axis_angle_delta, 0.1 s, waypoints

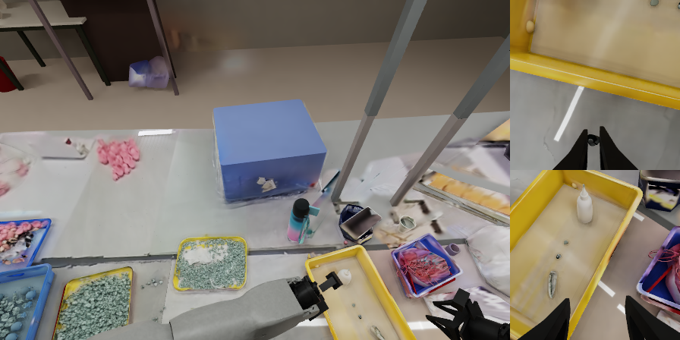R 306 -424 201, 51 47 -72, 68 -73 0, 45. L 364 -107 111, 19 -27 -95, -88 -47 -4, 10. Base. Camera 160 62 995, 64 1 -76, -1 -100 -2

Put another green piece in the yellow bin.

right position: 0.0 0.1 0.0; rotation: 0.61 -0.42 -0.67 0.3; gripper: 4.5
left position: -1.3 -2.3 -0.6; rotation: -0.54 -0.12 0.84 1.1; gripper: 0.4
base: 0.0 0.0 0.0
